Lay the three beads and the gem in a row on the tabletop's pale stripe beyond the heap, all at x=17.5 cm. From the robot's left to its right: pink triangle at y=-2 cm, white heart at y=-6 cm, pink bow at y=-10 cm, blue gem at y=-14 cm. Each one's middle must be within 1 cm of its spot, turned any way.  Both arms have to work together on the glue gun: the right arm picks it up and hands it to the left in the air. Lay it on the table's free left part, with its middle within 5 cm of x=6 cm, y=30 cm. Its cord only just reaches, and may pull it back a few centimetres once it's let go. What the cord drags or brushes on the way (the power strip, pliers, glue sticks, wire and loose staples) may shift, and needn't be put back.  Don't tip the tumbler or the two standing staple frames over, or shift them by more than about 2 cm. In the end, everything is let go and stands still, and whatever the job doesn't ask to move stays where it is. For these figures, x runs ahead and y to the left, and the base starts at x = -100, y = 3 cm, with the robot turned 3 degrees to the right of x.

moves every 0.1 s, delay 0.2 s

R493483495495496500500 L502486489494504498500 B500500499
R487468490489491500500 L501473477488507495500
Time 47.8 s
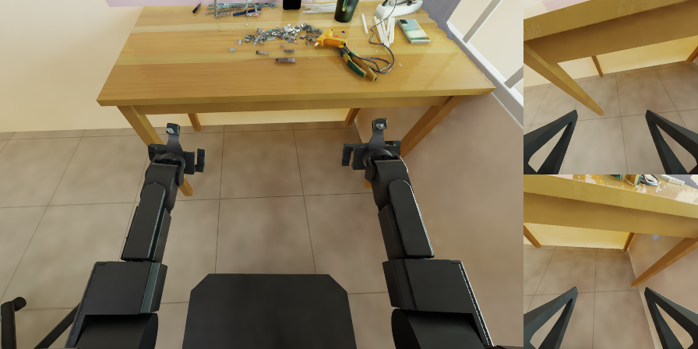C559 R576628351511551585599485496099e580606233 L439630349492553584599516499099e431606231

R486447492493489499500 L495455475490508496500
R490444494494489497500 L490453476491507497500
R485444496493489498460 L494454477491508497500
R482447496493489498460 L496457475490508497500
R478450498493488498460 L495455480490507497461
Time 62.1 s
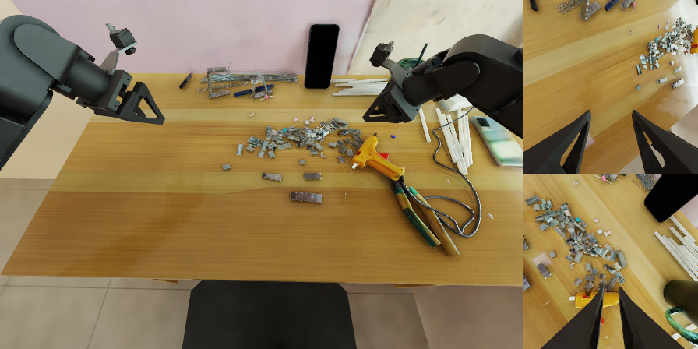C560 R564589338462588529561500579022e634545266 L448577325541589520585471456059e382557256

R540518500499495499500
R539517503499497498500
R531515502499495499500
R527512503499497499500
R523508504500498499500
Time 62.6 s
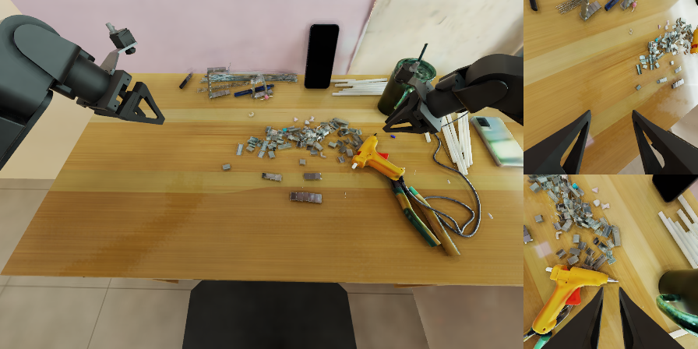C560 R578597337456587523547500589022e637542262 L448577325541589520585471456059e382557256

R515507504
R510507505
R505508503
R503509502
R501509501
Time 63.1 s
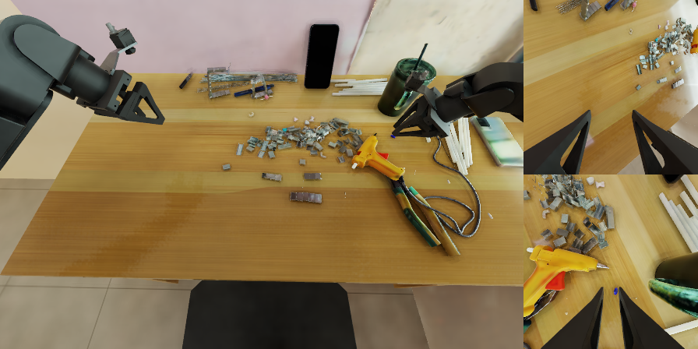C560 R585601338456587522544500590022e637542262 L448577325541589520585471456059e382557256

R499510501
R497511501
R495509499
R495506498
R495505498
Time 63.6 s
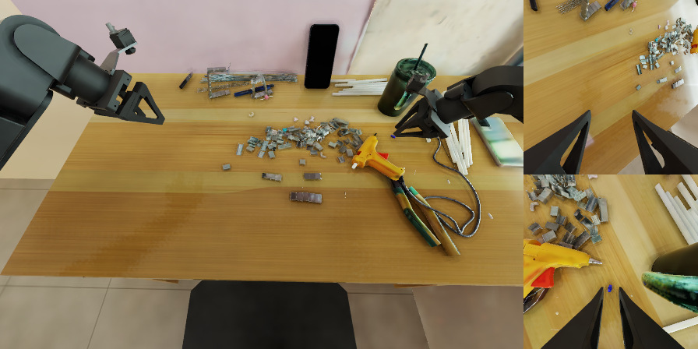C560 R587603340457587523545499589022e637543262 L448577325541589520585471456059e382557256

R495504498
R495504498
R496504499
R497502499
hold
hold
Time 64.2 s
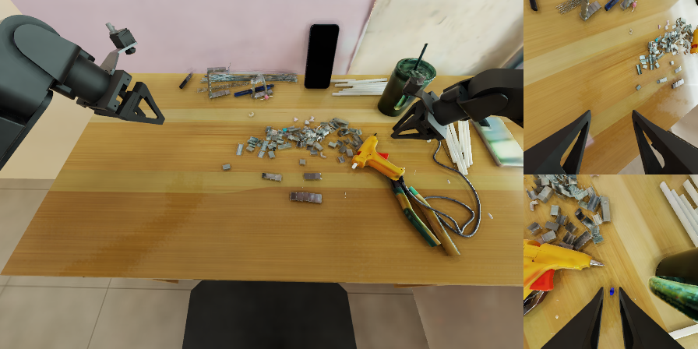C560 R586604340456587522544500590022e636543263 L448577325541589520585471456059e382557256

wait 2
R500503500
R501506501
R501506501
R500505501
R500504501
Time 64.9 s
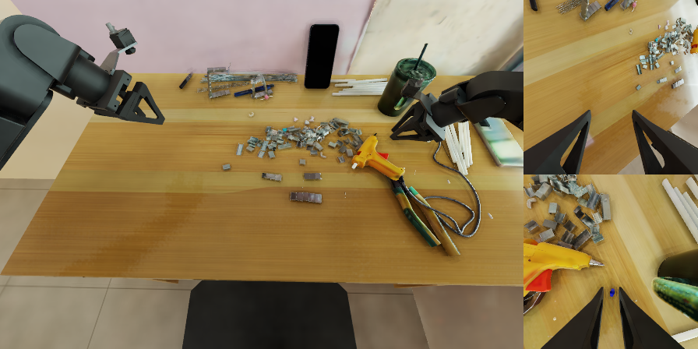C560 R586606340456587522544500590022e636544263 L448577325541589520585471456059e382557256

R500505500
R500505500
R500504500
R500504500
R500504500
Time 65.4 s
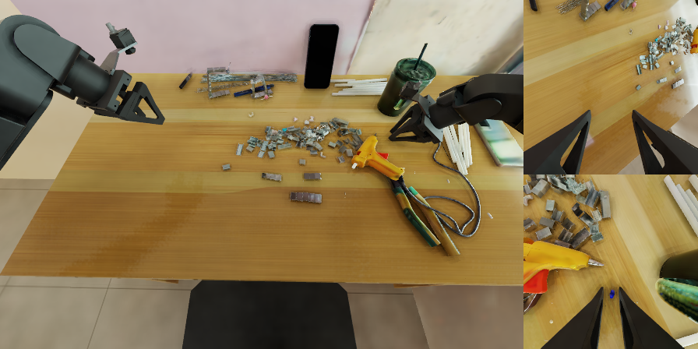C560 R586607340456587522544499590022e636544263 L448577325541589520585471456059e382557256

R500504500
R500504500
R500504500
R499504500
R500504500
R500504499
R500504499
R500504499
R500504499
R500504499
R500504499499501500495
R500504500499501500495
R500504499499500500495
R500504500499501500495
R500504500499501500495
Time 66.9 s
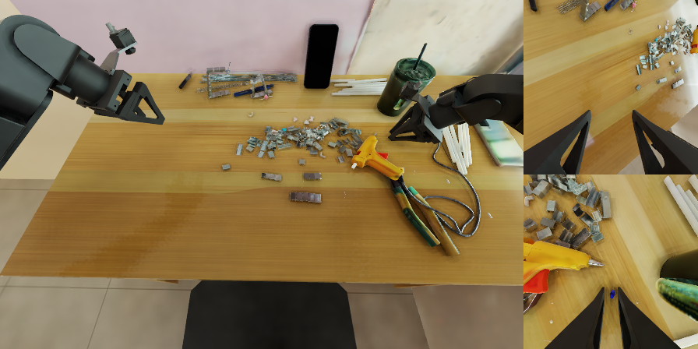C560 R586607340455587522543500590019e635544263 L448577325541589520585471456059e382557256

R500504500499501500495
R501503499499501500495
R501503499499501500495
R501503500499501500495
R501503500499501500495
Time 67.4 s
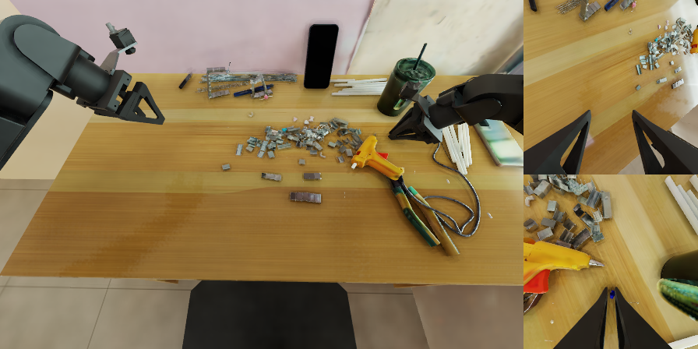C560 R586607340455587522543500590009e635545263 L448577325541589520585471456059e382557256

R501503500499501499495
R501503500
R501503500
R501480500500501500508
R501457500
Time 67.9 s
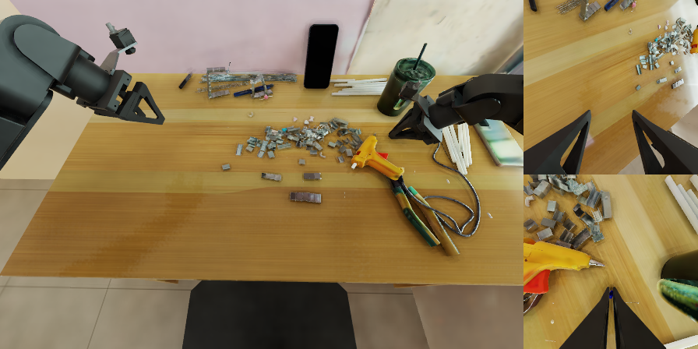C560 R586607340455587521543500590005e635544263 L448577325541589520585471456059e382557256

R502461501
R507473505505499499500
R509490501
R507492501
R507492501
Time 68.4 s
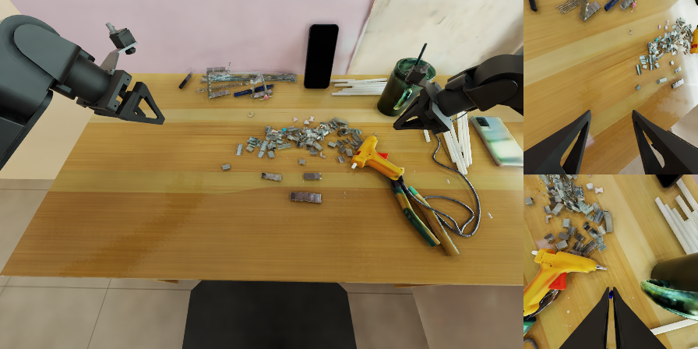C560 R584598340455587520544501590006e636541263 L448577325541589520585471456059e382557256

R507492501
R506493500
R504494501
R500495501
R499497501
hold
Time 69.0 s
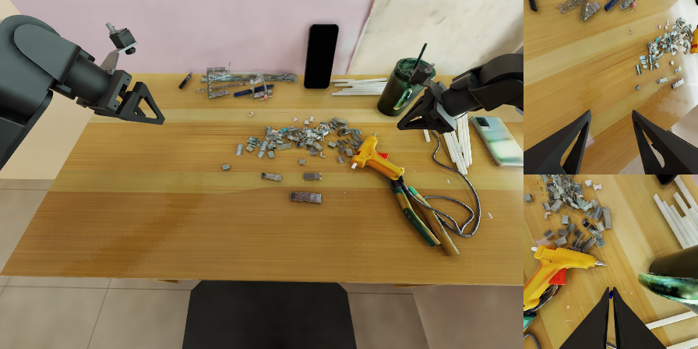C560 R586598339456588521544501590006e637541262 L448577325541589520585471456059e382557256

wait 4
R486500498
R471500497
R460500493
R454502495499497502500
R448506496498496502500
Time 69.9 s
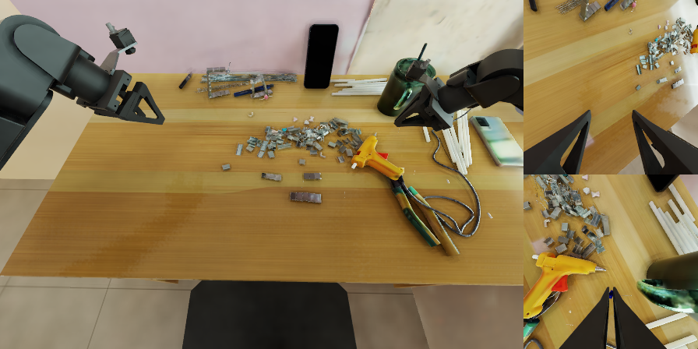C560 R583595340459588524547498588006e637541263 L448577325541589520585471456059e382557256

R447508496498496503500
R451508502499496502500
R455508507499497501500
R460507509499497501500
R466505518499497502500
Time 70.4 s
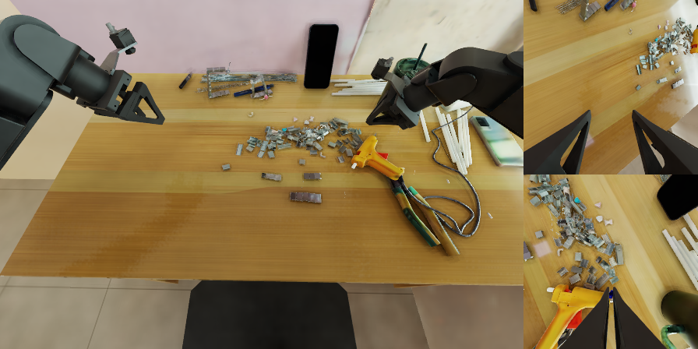C560 R565596341458588523546499589006e631545269 L448577325541589520585471456059e382557256

R473506528
R476508531e471511527
R475508529e470511526
R477507528
R481503528
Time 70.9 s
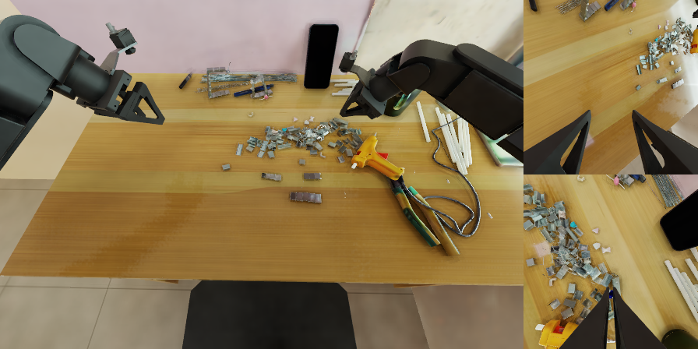C560 R552598351457588521543500590006e621549280 L448577325541589520585471456059e382557256

R484502523
R488504512
R491510504
R493515500
R492517499
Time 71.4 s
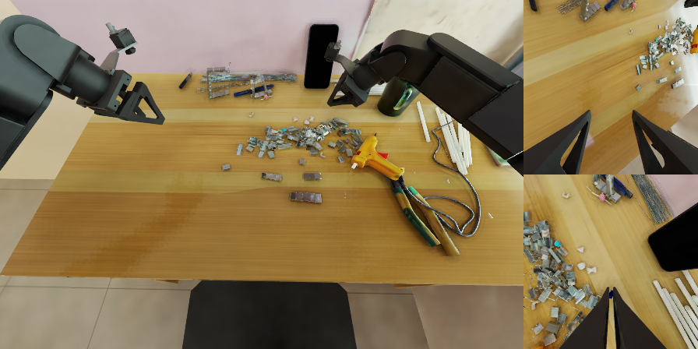C560 R547599361456587522544500590006e613550288 L448577325541589520585471456059e382557256

R490517497
R489518496
R490518495
R491516496
R490514496
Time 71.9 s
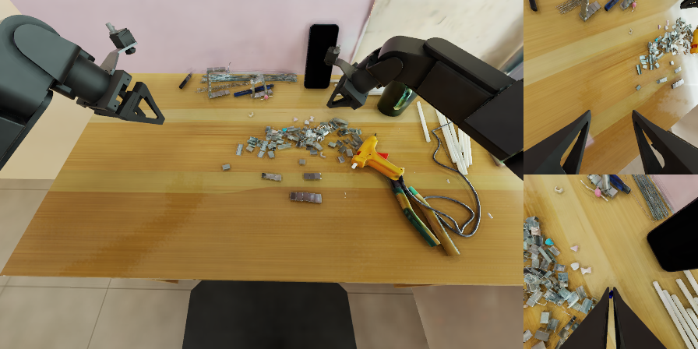C560 R548602362456587523545499589006e612551288 L448577325541589520585471456059e382557256

R490514496
R489513496
R490512495
R490510496
R490509496
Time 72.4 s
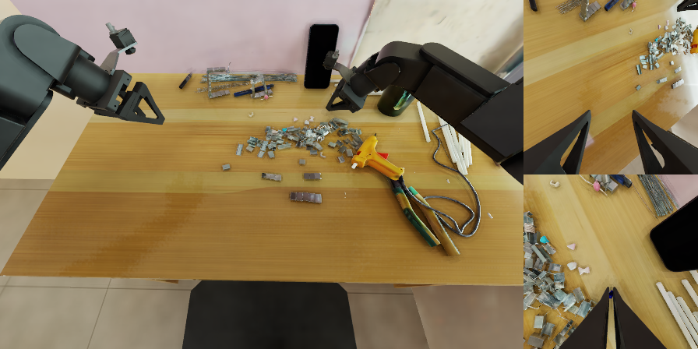C560 R548604362456587523545499589006e611552288 L448577325541589520585471456059e382557256

R490509496
R490509496
R492507496
R497503498
hold
hold
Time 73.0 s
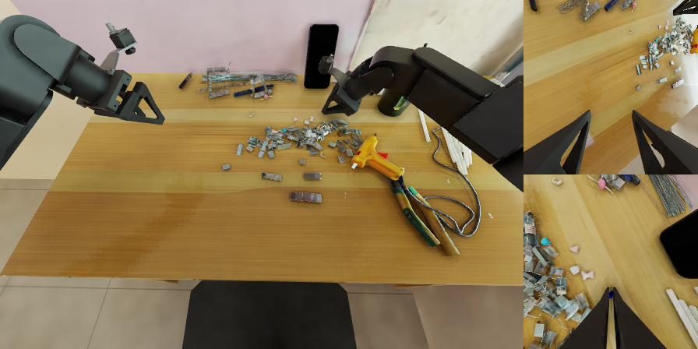C560 R545606361456587521544501590006e610553289 L448577325541589520585471456059e382557256

hold
R500500500500500500514
R500500500500500500509
hold
hold
hold
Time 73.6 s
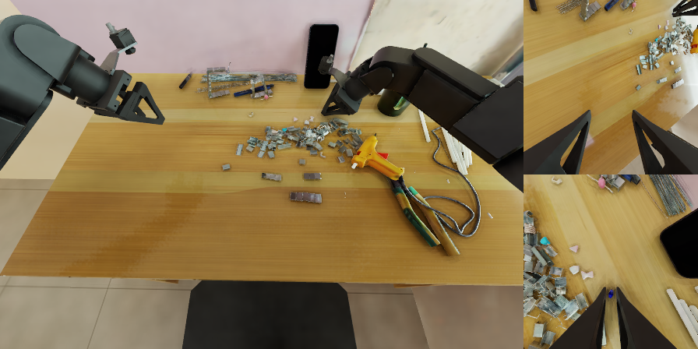C560 R545606361456587521544501590015e610553289 L448577325541589520585471456059e382557256

hold
R500490500
R500480500
R495479500501494496521
R493482500502488491521
R491486501501487489512
R487491499500486489500
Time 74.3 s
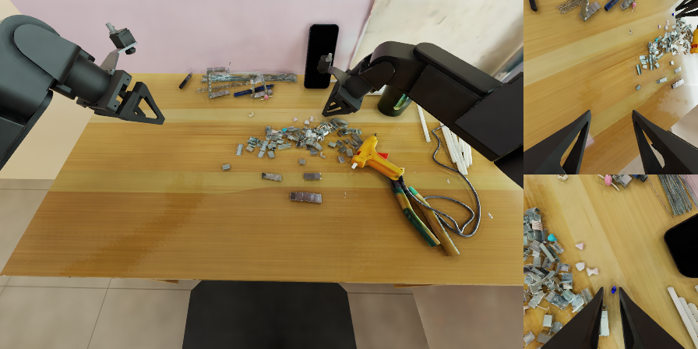C560 R546604359460590517539500592028e609551290 L448577325541589520585471456059e382557256

R489494498499486489500
R492493500499487489500
R492492501499487489500
R491492500499487489500
R490492500499487489500
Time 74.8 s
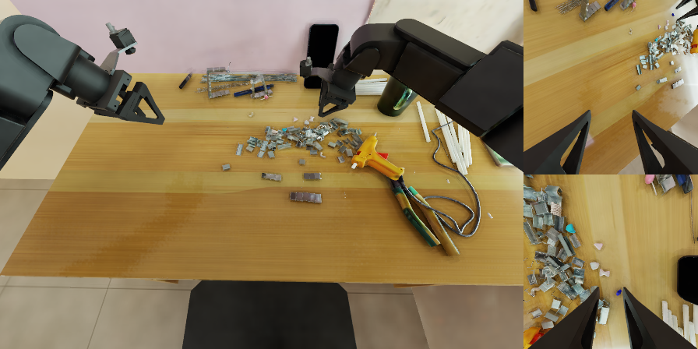C560 R542602357477597506513497599034e601544298 L448577325541589520585471456059e382557256

R490492499499487489500
R491495500499488490500e477472516
R492498500499488491500e476471515
R500501503500493492500
R498505503
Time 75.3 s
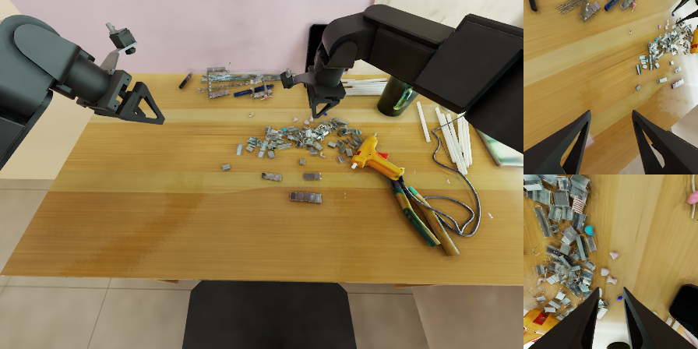C560 R537601355496600499488500599034e591537305 L448577325541589520585471456059e382557256

R501507501
R501508499
R499508499e498496501
R498507499e497495502
R501504501
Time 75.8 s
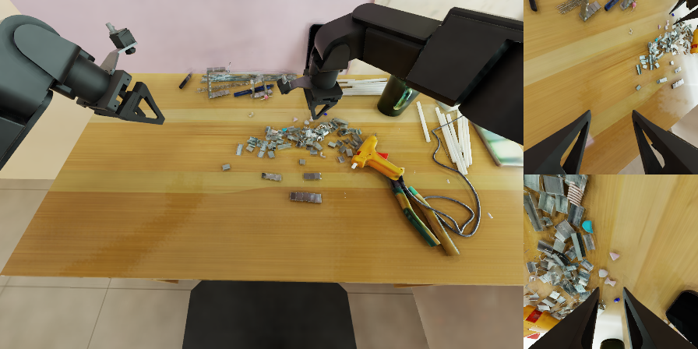C560 R537604355499600499485501599034e587534307 L448577325541589520585471456059e382557256

R499497504
R498495503
R498495502
R498495502
R498495502
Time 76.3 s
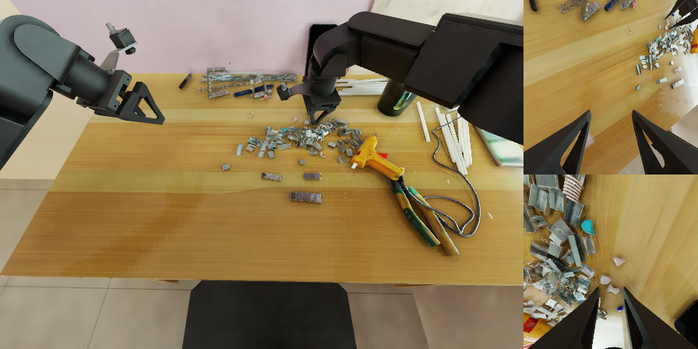C560 R537607355500600498485502599034e586534307 L448577325541589520585471456059e382557256

R498495502
R498497501
R498499500
hold
hold
hold
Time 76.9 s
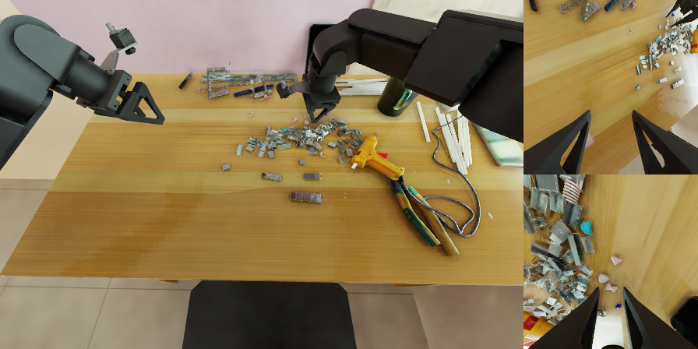C560 R537606355500600499485501599034e586533307 L448577325541589520585471456059e382557256

R501503500
R502506500
R502507500
R501506499
R501506499
R501508498
R501507498500501500495
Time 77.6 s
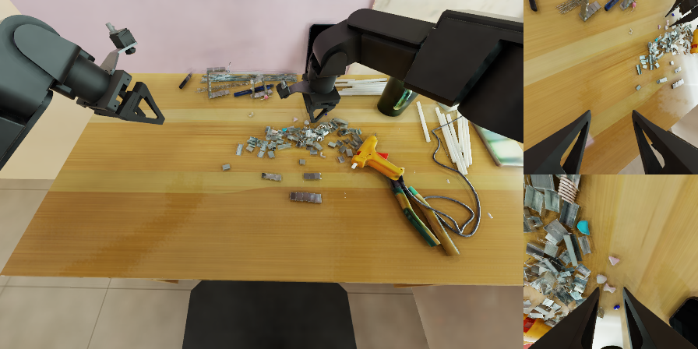C560 R537606356500600500484500599034e586533307 L448577325541589520585471456059e382557256

R501506497499501500495
R501504497499500500495
R501503498499500500495
R500503498499500500495
R500503498500500500495
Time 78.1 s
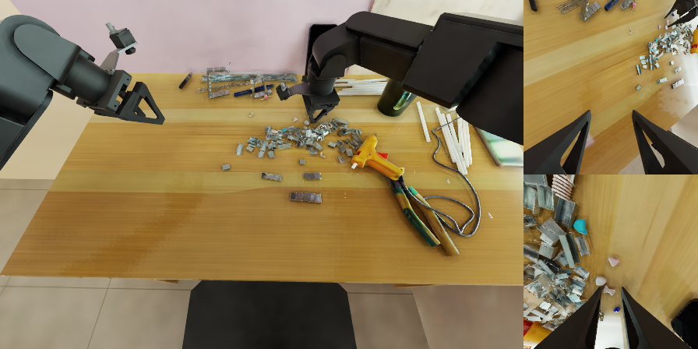C560 R537607356500600500485500599028e586534307 L448577325541589520585471456059e382557256

R500503498499500500495
R501503498499500500495
R501503499500501500495
R500503498500501500495
R501503498499500500495
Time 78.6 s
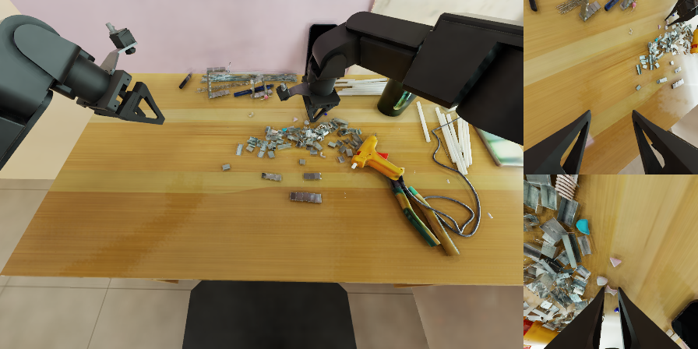C560 R537608356500600500484500599019e586534307 L448577325541589520585471456059e382557256

R502503498499500500495
R501503498499500500495
R501487498499500500508
R501471499
R503473504
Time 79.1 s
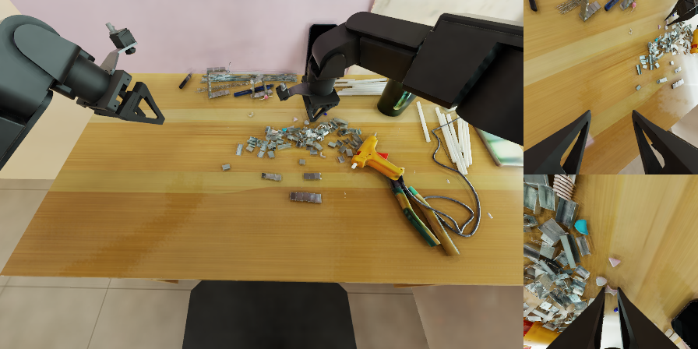C560 R537607355500600499485501599018e586534307 L448577325541589520585471456059e382557256

R506480508504500500500
R510490506
R510493505
R509493505
R508493505
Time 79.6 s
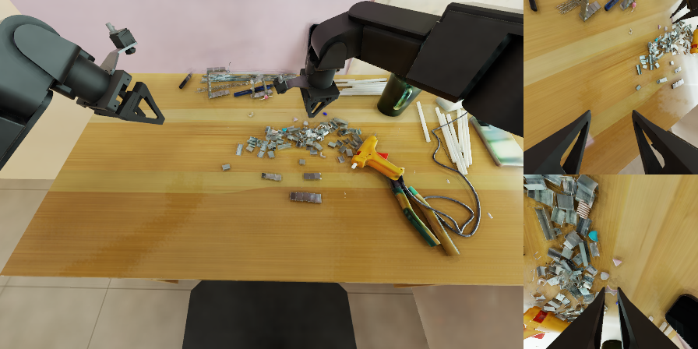C560 R535602354499600498484501599018e587532307 L448577325541589520585471456059e382557256

R507494504
R504494504
R501496502
R500498501
hold
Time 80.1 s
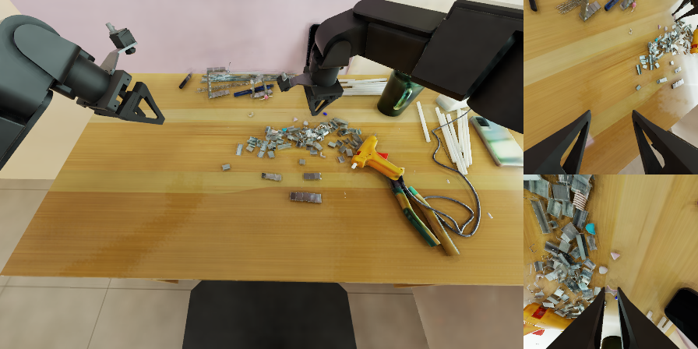C560 R537601355499600500485500599018e588531307 L448577325541589520585471456059e382557256

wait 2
R501500510
R502500518
R500499519
R490503509
R489509502
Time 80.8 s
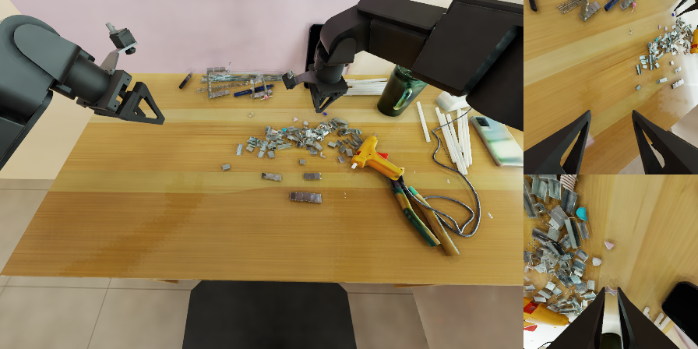C560 R540601358500600500484500599018e587530307 L448577325541589520585471456059e382557256

R490511500
R490512498
R488512497
R488511497
R488509497
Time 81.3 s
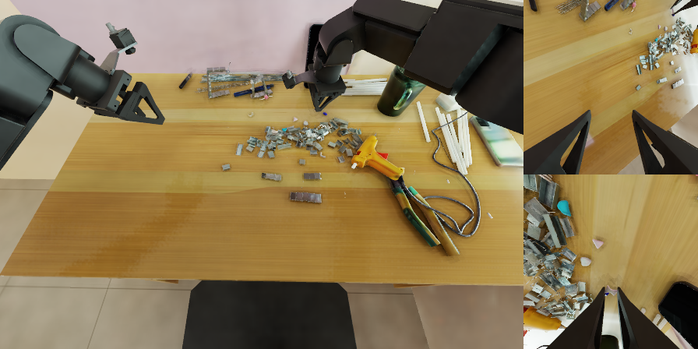C560 R541604361501600501485499599018e584531308 L448577325541589520585471456059e382557256

R488508497
R488509497
R488507497
R488505497
R488503498
